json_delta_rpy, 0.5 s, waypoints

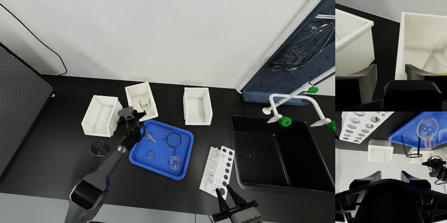R 237 -230 219, 86 29 -42, -32 95 0, 39. L 596 243 109, 80 41 -43, 48 -88 5, 39. Camera 280 -5 776, 45 2 -89, 7 -100 1

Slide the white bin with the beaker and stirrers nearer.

{"right": {"position": {"x": -0.1, "y": -0.1, "z": 1.0}, "rotation": {"roll": -0.3, "pitch": 0.0, "yaw": -0.2}}, "left": {"position": {"x": 5.0, "y": -13.8, "z": -1.2}, "rotation": {"roll": 0.0, "pitch": 0.1, "yaw": -6.7}, "grip": 0.00}}
